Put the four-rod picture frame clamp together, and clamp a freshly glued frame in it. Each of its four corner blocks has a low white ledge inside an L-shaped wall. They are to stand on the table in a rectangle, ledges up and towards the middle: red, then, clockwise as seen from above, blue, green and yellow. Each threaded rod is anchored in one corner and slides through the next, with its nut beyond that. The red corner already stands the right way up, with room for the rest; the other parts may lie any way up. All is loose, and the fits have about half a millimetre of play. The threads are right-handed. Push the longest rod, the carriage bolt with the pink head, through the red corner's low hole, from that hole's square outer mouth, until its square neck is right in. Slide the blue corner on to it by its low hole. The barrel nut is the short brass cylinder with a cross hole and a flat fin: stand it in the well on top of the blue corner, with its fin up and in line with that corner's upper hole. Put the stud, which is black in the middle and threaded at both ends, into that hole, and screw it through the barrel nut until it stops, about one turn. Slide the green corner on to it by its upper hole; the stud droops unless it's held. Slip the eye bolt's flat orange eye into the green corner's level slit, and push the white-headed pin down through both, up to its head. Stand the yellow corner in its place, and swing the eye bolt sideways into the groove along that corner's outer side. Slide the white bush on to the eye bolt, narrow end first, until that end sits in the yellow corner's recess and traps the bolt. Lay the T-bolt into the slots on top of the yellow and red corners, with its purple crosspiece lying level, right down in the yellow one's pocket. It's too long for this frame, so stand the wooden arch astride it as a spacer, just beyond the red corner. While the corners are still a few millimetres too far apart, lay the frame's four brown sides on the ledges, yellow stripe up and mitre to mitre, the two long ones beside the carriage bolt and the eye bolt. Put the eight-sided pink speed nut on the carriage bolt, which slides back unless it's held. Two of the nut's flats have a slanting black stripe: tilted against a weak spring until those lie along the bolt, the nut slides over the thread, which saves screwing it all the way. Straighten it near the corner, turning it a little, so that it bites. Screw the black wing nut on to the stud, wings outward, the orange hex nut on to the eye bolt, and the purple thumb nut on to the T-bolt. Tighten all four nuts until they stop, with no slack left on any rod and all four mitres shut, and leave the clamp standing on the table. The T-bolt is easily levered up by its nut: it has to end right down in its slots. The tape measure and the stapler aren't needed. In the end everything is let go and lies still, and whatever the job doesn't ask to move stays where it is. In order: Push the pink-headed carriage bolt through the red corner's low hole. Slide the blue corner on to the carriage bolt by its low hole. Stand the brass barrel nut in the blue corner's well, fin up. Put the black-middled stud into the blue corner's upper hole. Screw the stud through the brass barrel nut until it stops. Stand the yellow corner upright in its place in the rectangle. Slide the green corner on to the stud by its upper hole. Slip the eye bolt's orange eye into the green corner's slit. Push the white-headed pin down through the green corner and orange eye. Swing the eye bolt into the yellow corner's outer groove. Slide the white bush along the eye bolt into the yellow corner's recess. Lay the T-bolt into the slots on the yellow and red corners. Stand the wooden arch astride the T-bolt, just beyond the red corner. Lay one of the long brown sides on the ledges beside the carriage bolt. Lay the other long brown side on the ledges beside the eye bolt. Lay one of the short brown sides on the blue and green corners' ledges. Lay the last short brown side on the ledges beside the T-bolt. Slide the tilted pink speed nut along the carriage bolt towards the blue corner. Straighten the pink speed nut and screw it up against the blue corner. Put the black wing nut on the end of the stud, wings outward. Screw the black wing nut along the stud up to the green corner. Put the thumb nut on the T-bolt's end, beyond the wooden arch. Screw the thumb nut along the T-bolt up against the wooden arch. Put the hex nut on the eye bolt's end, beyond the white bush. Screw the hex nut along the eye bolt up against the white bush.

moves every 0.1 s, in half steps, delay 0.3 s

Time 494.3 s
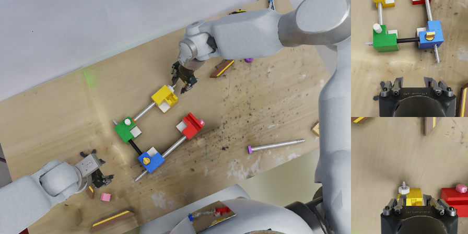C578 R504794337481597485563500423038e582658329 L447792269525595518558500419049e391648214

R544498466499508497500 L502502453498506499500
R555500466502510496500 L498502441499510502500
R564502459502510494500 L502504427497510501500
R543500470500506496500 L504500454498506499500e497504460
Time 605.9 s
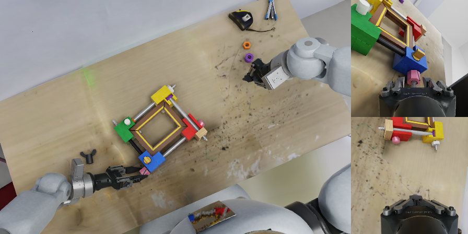C578 R556779341465593514444467576000e650665288 L476805268585548521550435443043e397690209

L502500501500500500480
L502502501500500500486
L502502501500500500494
L502502501500500500494
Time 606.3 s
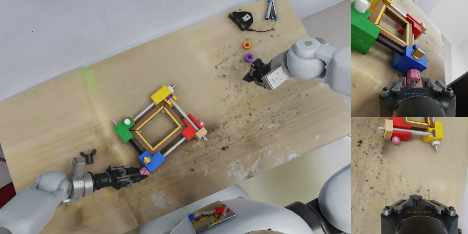C578 R556779341465593514444467576000e650665288 L476805268585548519550434443033e397690210

L502502501500500500494
L506496500506500507504
L512492496511500511500
L511492494519500517500
L511492494525502519500
L511492494525502519500
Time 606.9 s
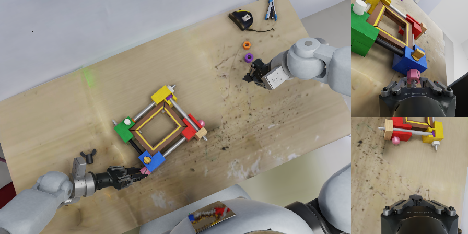C578 R556779341465593514444467576000e650665288 L476805268584551521552438441030e396688209

L511494494524500521500e493486458
L511494494526500521500e494490456
L511494494527502520500
L511496494525502519500
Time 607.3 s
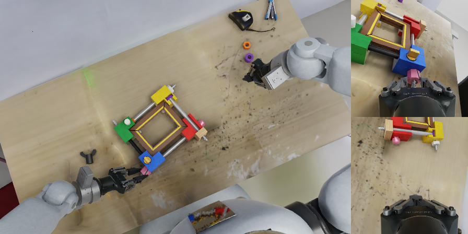C578 R556779341465593514444467576000e650665288 L476805268575559531561459432030e394684202

L509498493524500521500
L509498493524500521500
L507498492524500521500
L507500492524502521500
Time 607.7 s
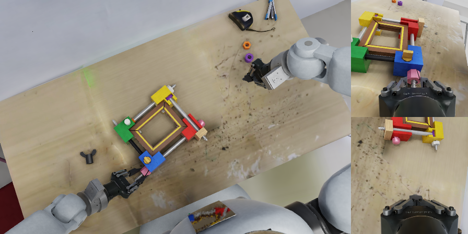C578 R556779341465593514444467576000e650665288 L476805268564564543565484426030e393682196

L507502492524502521500
L506502492524500521500e506518479
L505504493524500521500e508522480
L503504493524500521500
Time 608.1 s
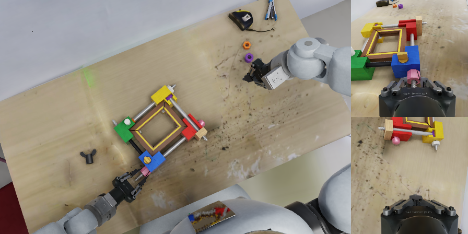C578 R556779341465593514444467576000e650665288 L476805269554564554566507425030e393682193

L502504494523500522500
L501504498518500518500
L498502499513500512500
L498502499507500505514
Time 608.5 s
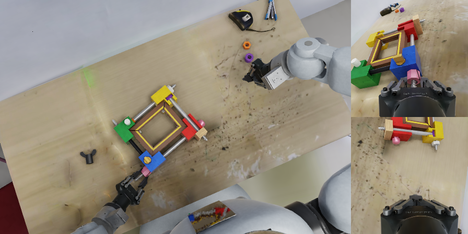C578 R556779341465593514444467576000e650665288 L476805269544560567563533429030e394687190

L500502500501500503513
L500500500500500500510
hold
hold
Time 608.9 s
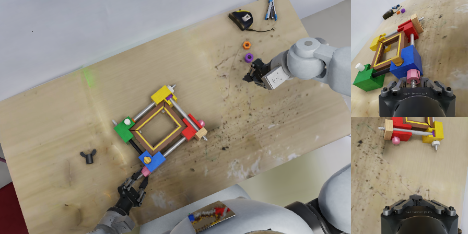C578 R556779341465593514444467576000e650665288 L475805269538557573559546434036e396690190

hold
hold
hold
hold
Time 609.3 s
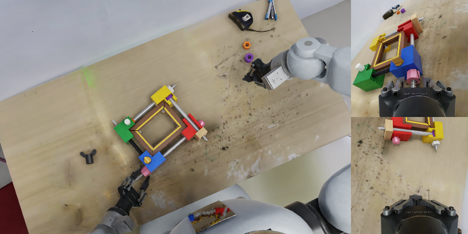C578 R556779341465593514444467576000e650665288 L476805269538557573559546434042e396690190

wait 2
L498498504493500495500
L498498506489500491500
L494494510483500484500
L495496507476500479500
L492496510476500479500
L495498507477500478500
L491500507476500479500
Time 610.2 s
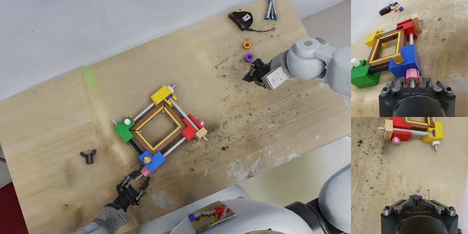C578 R556779341465593514444467576000e650665288 L476806269544561565563531429042e394687190

L491502505476500479500
L491502507476500479500e501502503
L491504505476500479500e502508505
L493504508476498479500
